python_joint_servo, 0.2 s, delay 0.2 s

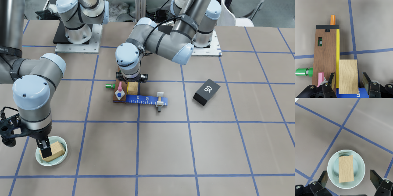R joints 87 -62 90 -130 -107 56, 696 -349 131, 16 -28 -95, -86 -51 0, 87. L joints -119 -115 -97 -75 83 156, 376 -32 78, -33 2 -94, 7 100 0, 59. Camera 891 -2 803, -51 5 -86, 1 100 5
right.servo_j([1.523, -1.078, 1.574, -2.270, -1.861, 0.973])
right.gripper.move(0.087)
left.servo_j([-2.082, -2.014, -1.701, -1.309, 1.443, 2.731])
left.gripper.move(0.059)

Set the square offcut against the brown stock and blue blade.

right.gripper.move(0.088)
left.servo_j([-2.082, -1.978, -1.666, -1.381, 1.442, 2.732])
left.gripper.move(0.088)
